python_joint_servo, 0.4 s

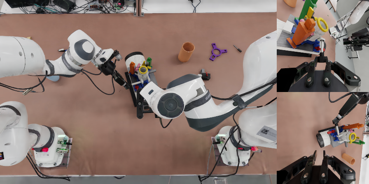R joints -25 36 113 -133 -55 104 26, 148 -70 278, 33 1 -95, 95 1 33, 26. L joints -77 2 35 -137 -67 121 65, 257 81 223, -44 -64 -62, -67 -23 71, 32. Camera -87 14 1038, 35 0 -94, -1 -100 0
right.servo_j([-0.428, 0.631, 1.980, -2.325, -0.968, 1.823, 0.460])
right.gripper.move(0.026)
left.servo_j([-1.342, 0.029, 0.614, -2.395, -1.166, 2.108, 1.140])
left.gripper.move(0.032)

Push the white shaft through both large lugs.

right.gripper.move(0.025)
left.servo_j([-1.348, 0.067, 0.602, -2.352, -1.190, 2.101, 1.133])
left.gripper.move(0.000)
